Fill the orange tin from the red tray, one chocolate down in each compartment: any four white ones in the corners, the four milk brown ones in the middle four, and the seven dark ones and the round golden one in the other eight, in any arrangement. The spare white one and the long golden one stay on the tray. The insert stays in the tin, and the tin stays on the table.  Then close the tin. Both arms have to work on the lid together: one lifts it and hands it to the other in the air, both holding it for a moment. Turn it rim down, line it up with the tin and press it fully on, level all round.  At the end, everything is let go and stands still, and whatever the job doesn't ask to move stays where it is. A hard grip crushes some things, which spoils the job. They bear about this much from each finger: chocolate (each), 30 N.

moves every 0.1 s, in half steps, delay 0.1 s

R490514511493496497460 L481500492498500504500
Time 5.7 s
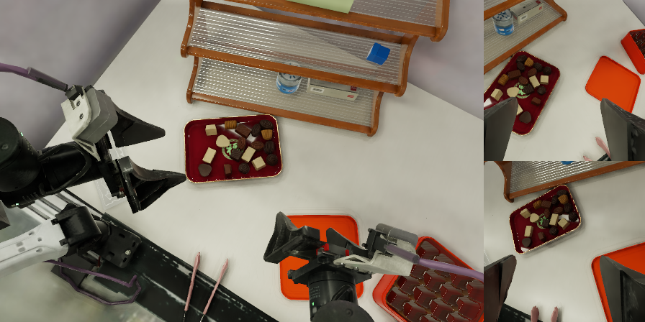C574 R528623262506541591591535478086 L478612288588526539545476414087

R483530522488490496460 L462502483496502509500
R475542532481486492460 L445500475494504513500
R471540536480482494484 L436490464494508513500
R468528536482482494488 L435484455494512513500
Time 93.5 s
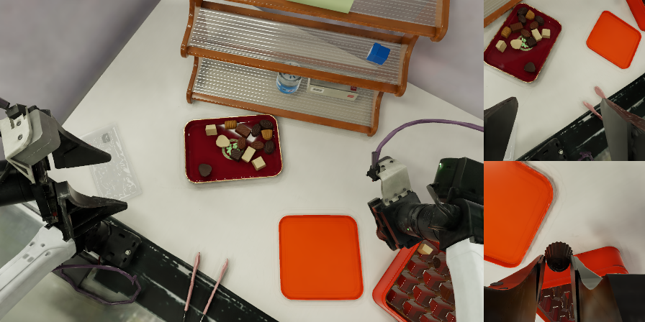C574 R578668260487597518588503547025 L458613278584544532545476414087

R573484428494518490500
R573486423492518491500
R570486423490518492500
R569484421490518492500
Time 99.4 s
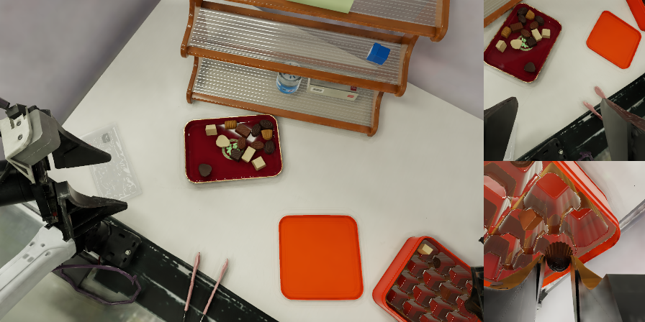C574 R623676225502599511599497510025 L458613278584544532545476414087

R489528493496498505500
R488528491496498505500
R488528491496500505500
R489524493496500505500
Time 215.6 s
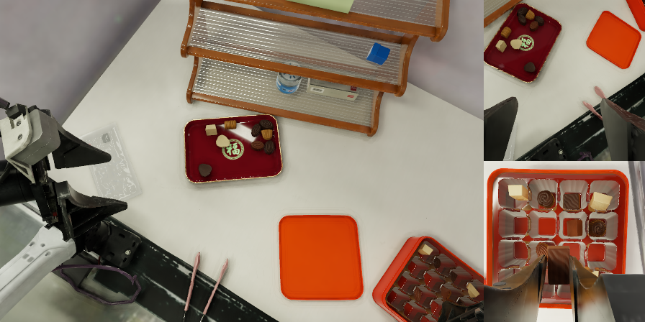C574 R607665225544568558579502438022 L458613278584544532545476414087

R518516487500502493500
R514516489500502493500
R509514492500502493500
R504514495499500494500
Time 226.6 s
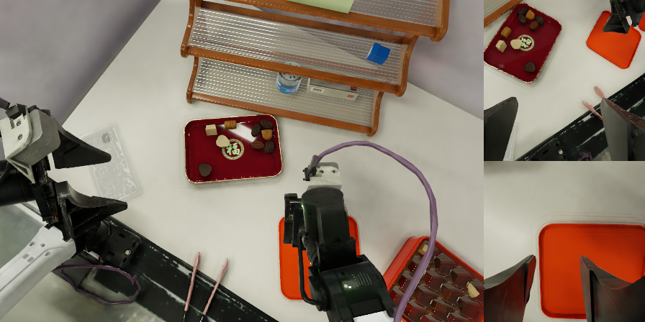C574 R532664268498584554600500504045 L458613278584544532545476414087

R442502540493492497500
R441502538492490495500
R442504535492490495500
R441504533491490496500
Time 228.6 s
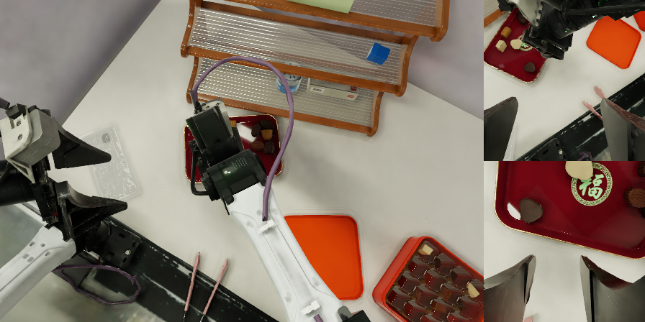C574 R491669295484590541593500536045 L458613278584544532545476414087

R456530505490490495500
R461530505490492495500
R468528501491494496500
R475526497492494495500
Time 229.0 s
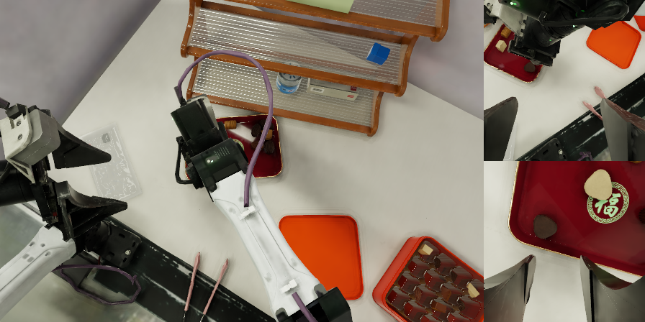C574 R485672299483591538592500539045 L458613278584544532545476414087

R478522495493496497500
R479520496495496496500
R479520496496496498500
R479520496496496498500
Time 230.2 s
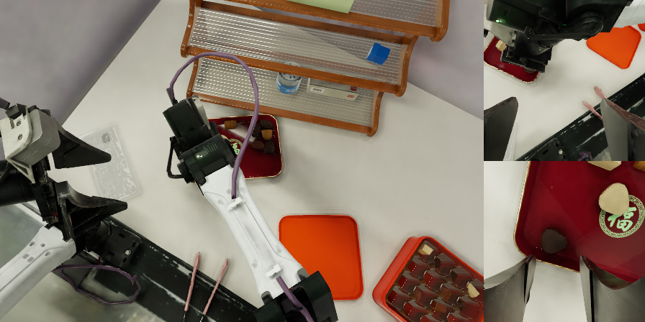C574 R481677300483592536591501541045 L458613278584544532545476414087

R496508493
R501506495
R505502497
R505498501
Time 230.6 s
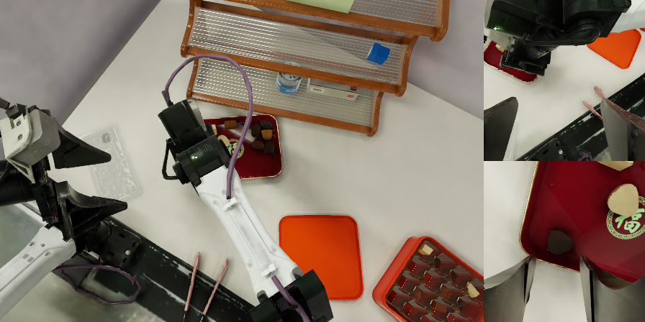C574 R479678299483592535590501543045 L458613278584544532545476414087

R504498502
R504498502
R502498503
R502498503
R502498503
R502498503
R502498503
R502498503
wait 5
R501510502500504500500
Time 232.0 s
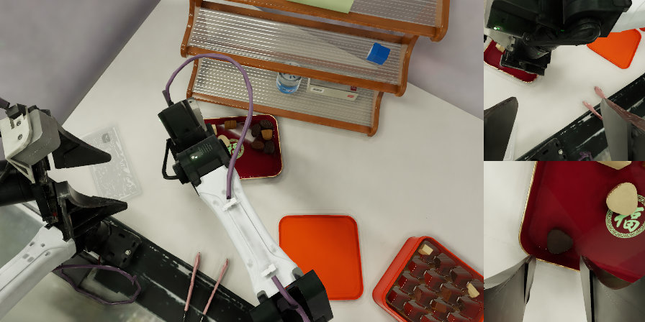C574 R479678299483592535591500542045 L458613278584544532545476414087

R501518502500510500500
R499528503500510500500
R499538503500506500500
R498548501
R501556497
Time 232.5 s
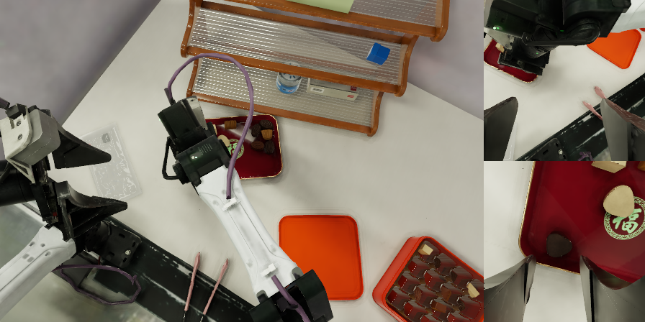C574 R479678300484591537592500538045 L458613278584544532545476414087

R501550497
R501546497
R499540498
R501534497
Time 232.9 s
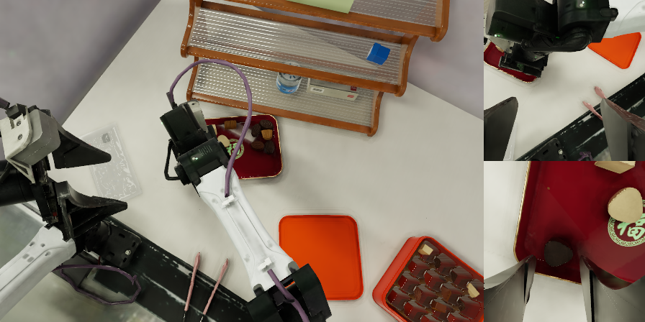C574 R479683300484592537592500538045 L458613278584544532545476414087

R503536498
R508538498496502498500
R510536497
R509532495
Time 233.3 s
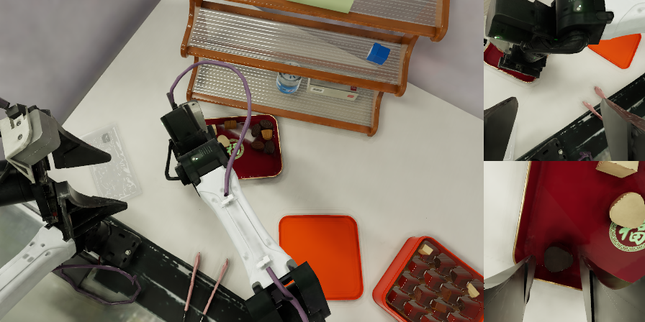C574 R479684301484591537592500538045 L458613278584544532545476414087

R508528493
R506524494
R505524492
R505524492
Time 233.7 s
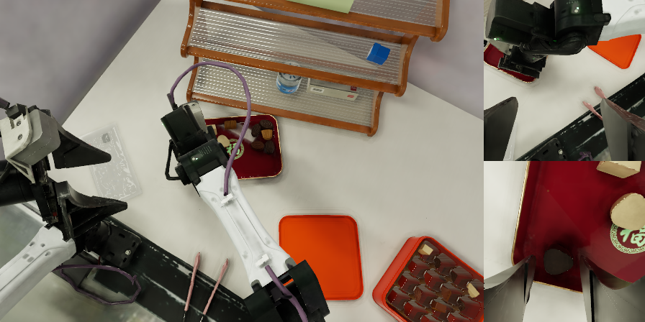C574 R479685301484591537592500538045 L458613278584544532545476414087

R505522492
R504516495
R502506499
hold
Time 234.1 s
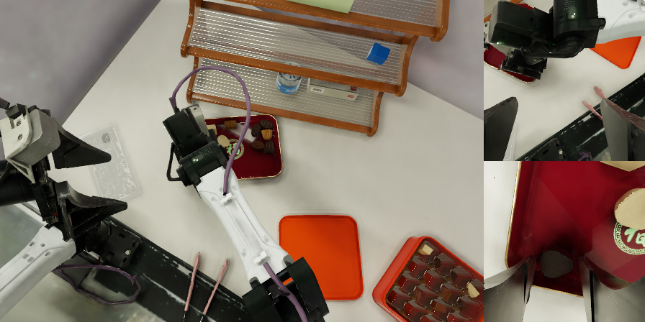C574 R479688300485592535592500538045 L458613278584544532545476414087

hold
hold
hold
hold
R500498500500500500480
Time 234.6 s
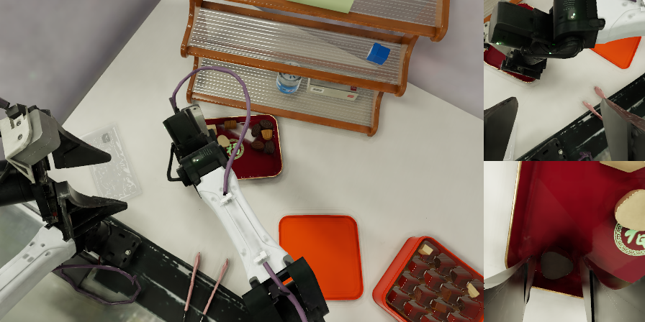C574 R479689300485592536592500538045 L458613278584544532545476414087

R500498500500500500480
R500498500500500500486
R500498500500500500495
R500498500500500500495
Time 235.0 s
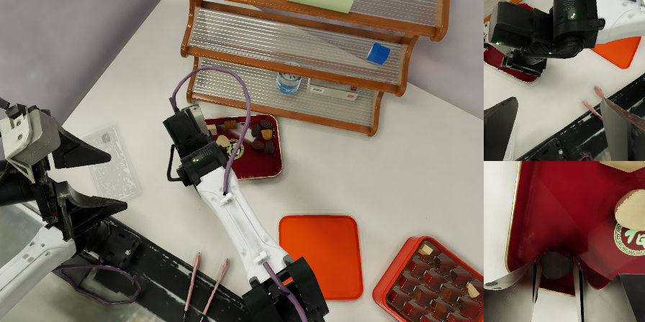C574 R479689300485592536592500538031 L458613278584544532545476414087

R500498500500500500495
R500498500500500500505
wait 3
R500488500
R500478500
R501466497
R501454497
R501436497
R502418496
R509402488
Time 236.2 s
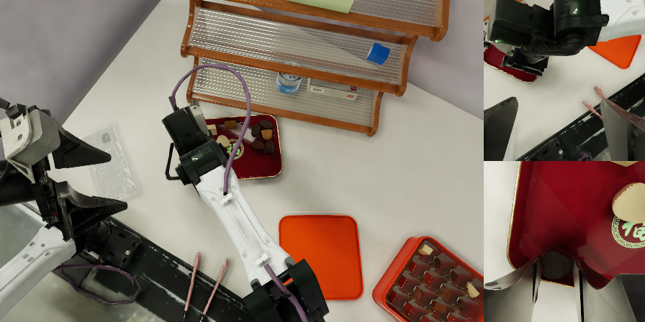C574 R480685299486593534592500538031 L458613278584544532545476414087

R515386482
R521386476507502503500
R525382476510504505500
R528390476511506507500
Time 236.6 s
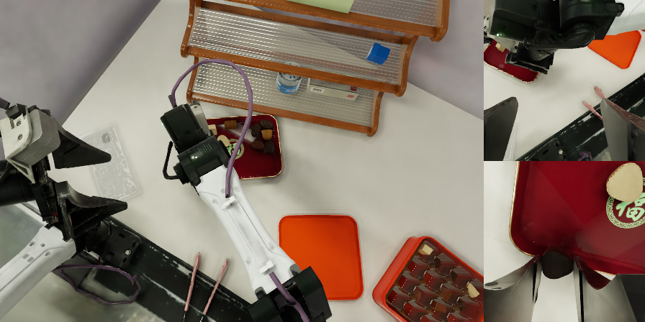C574 R482679296488594532593499538031 L458613278584544532545476414087

R535412469510506505500
R540436469507508503500
R541452468507508503500
R538454475509508504500
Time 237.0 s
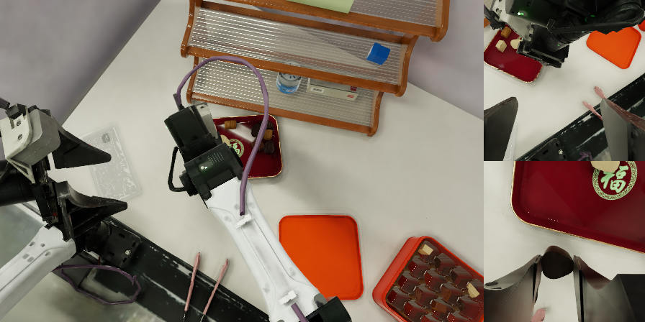C574 R486670291488593533593499536031 L458613278584544532545476414087

R535450477513508506500
R534448479516510507500
R534450482517512509500
R535456481517512509500
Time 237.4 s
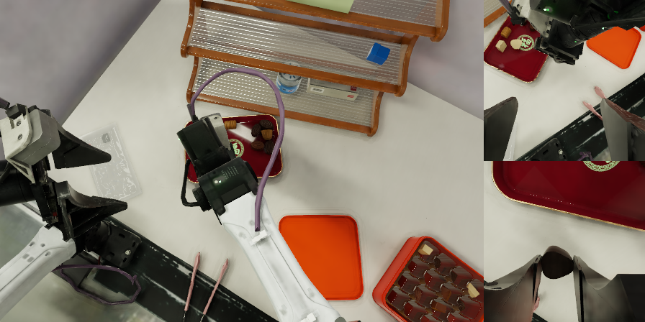C574 R492669285490594533595499532031 L458613278584544532545476414087

R537462480516514507500
R539468479516514507500
R539468479518514506500
R540468478518514506500
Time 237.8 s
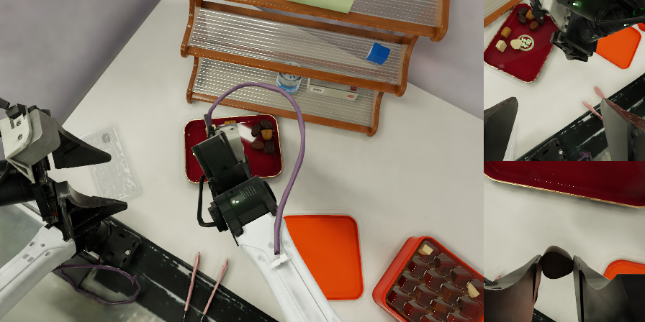C574 R499668279491593536596498527031 L458613278584544532545476414087

R540468478518514506500
R542468477518516506500
R544472476518516506500
R545474473518516506500
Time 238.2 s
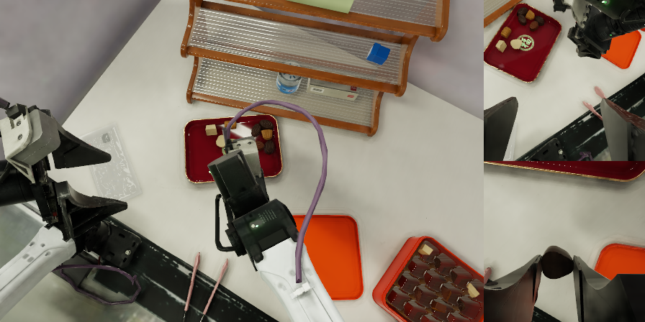C574 R505667274494592539598498521031 L458613278584544532545476414087

R545476473518516506500
R546476475516516504500
R544478476515516505500
R546480475515514505500
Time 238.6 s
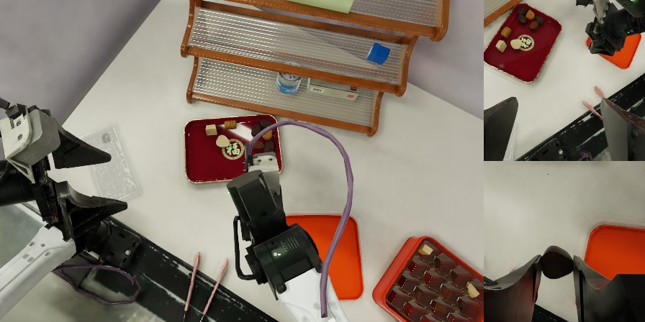C574 R512667267496590543599498514031 L458613278584544532545476414087

R546482472515514505500
R547482469514516503500
R545482470515516502500
R546484472515516502500
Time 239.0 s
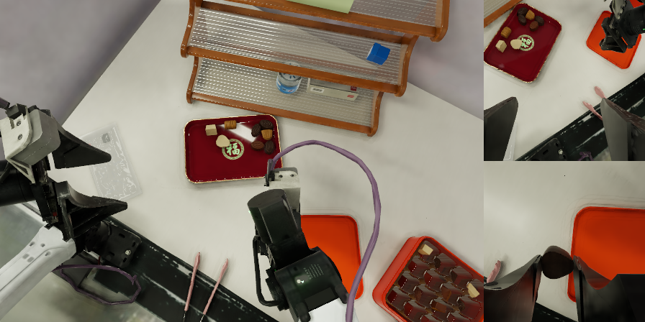C574 R520666261498589546600498507031 L458613278584544532545476414087

R550488470513516502500
R552488471513516502500
R551488472513516502500
R552490471513516502500
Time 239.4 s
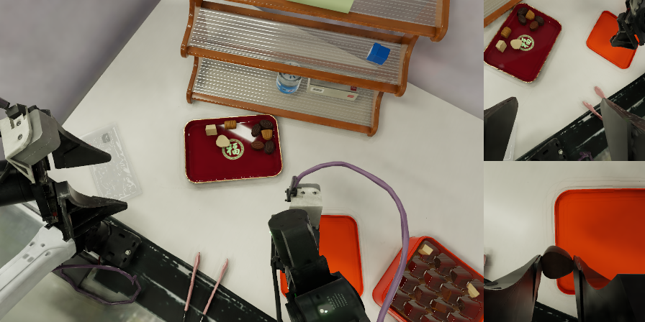C574 R527666255502587549600498499031 L458613278584544532545476414087

R551490472513514502500
R552492471512516500500
R552492471512514500500
R554494470511514498500
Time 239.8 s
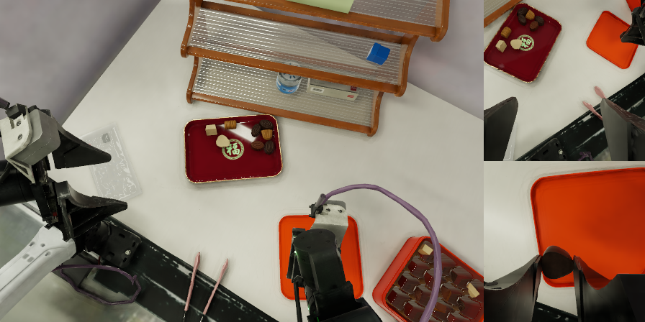C574 R535665250505585552600499491031 L458613278584544532545476414087

R555496467511514498500
R557496466510514497500
R557498463507512496500
R562500463506512494500
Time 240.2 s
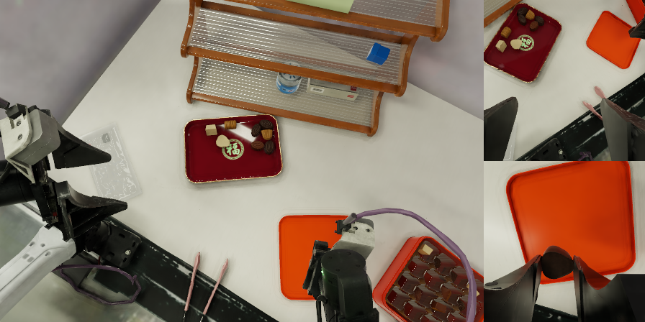C574 R543665245510583556598501482031 L458613278584544532545476414087

R562502460504512495500
R563504457503510493500
R562504456504510495500
R557504459502506496500
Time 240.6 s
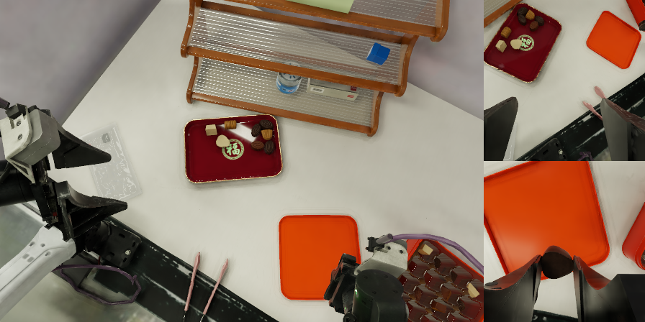C574 R554664240518580557595499470031 L458613278584544532545476414087

R552506459503506498500
R547506465502502499500
R543508467502500499500
R539506472502500499500
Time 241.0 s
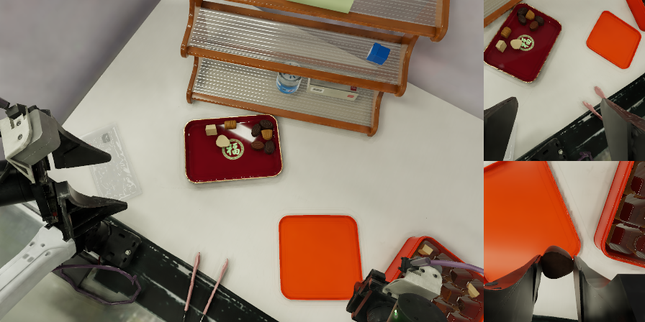C574 R565664234526578557592498460031 L458613278584544532545476414087

R538506475502498499500
R535506477504498500500
R536504478504498500500
R535504481506498499500
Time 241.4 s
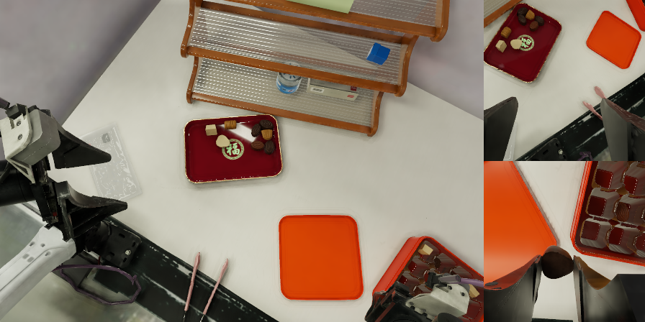C574 R574664229532577555588498453031 L458613278584544532545476414087

R536500486506496499500
R537502487508496498500
R539498491510496497500
R541498491509496495500
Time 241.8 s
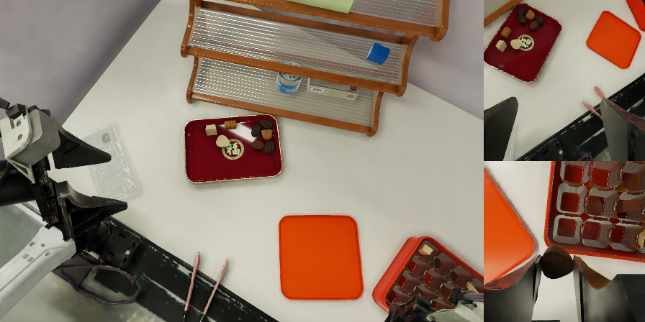C574 R581665224536577553584498446031 L458613278584544532545476414087

R545496494510498494500
R550494493512498493500
R554496493512500493500
R554496493512498493500
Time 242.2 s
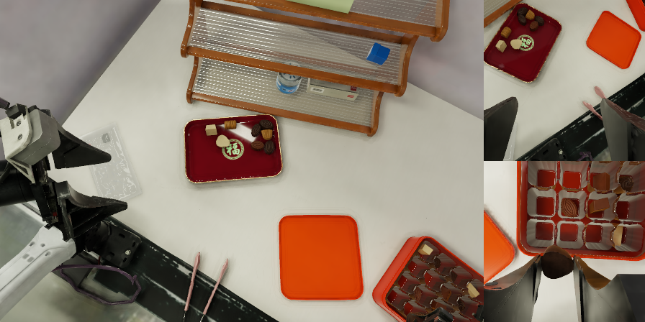C574 R591664218543574551579498438031 L458613278584544532545476414087

R550496498512496493500
R543492502512494493500
R530490510512492493500
R523492512511490491500
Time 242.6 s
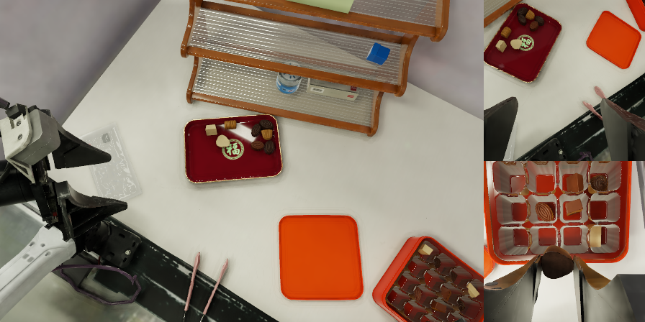C574 R597666215544575550575499434031 L458613278584544532545476414087

R522492513511490491500
R522498510509490492500
R519504508508490493500
R517504509508490493500
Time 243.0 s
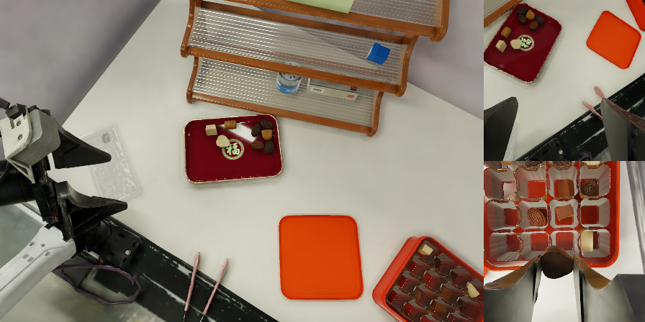C574 R600666214546573550575499434031 L458613278584544532545476414087

R515504510508490493500
R517504509509490495500
R511502510507490496500
R507498512507490496500
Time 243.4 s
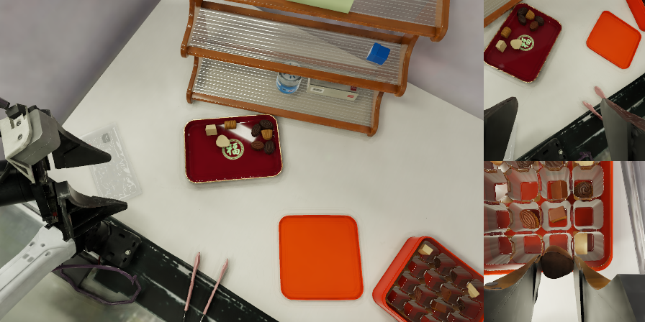C574 R602667213546573550575499433031 L458613278584544532545476414087

R502494515508490493500
R500494516508490493500
R500494516507490496500
R500494516507490496500
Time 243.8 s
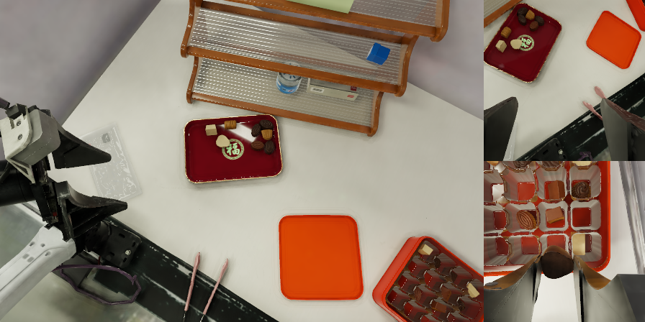C574 R603668213546573551575499434031 L458613278584544532545476414087

R501494513507492496500
R502496511504494495500
R499498505
hold
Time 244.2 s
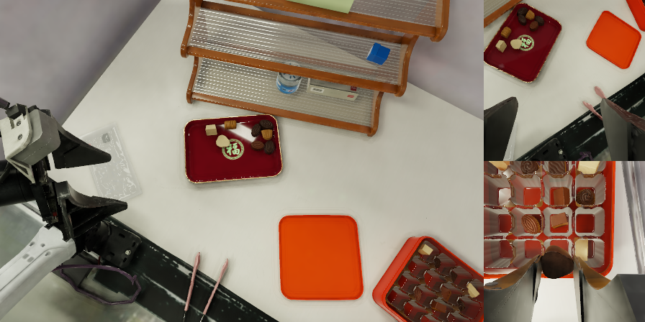C574 R603667214546571554577499436031 L458613278584544532545476414087

hold
hold
hold
hold
